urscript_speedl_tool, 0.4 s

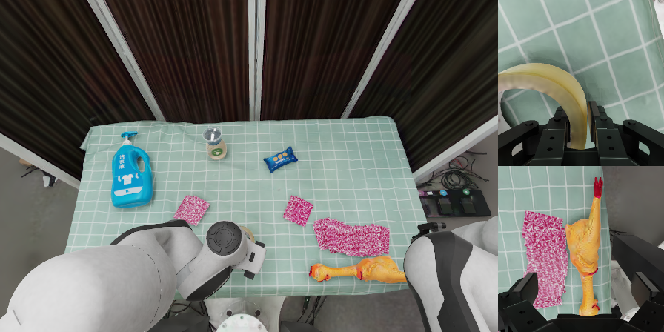R 378 652 62, 0 100 0, -3 0 -100, 85. L -63 858 95, -1 100 0, -36 0 -93, 15. Camera 890, -2 90 43, 100 2 0

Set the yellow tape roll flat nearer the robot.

speedl(in_tool([0.000, 0.000, 0.000, 0.00, 0.00, 0.00]), a=5) # right
rq_move(0) # right
speedl(in_tool([-0.001, 0.005, 0.003, 0.00, 0.00, 0.00]), a=5) # left
rq_move(255) # left
